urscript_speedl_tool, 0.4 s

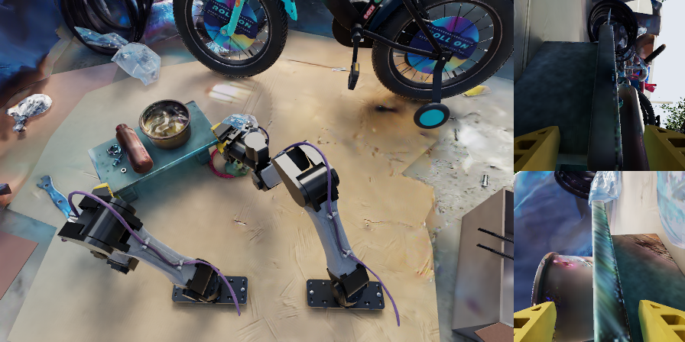R -141 782 616, -77 4 63, 3 100 -3, 56. L -441 792 416, -21 3 98, -4 -100 2, 58. Camera 890, -1 85 52, 100 1 0

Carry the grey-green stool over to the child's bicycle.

speedl(in_tool([0.004, 0.005, 0.032, 0.05, 0.00, 0.00]), a=5) # right
rq_move(103) # right
speedl(in_tool([0.005, -0.004, 0.032, -0.02, 0.00, 0.00]), a=5) # left
rq_move(97) # left
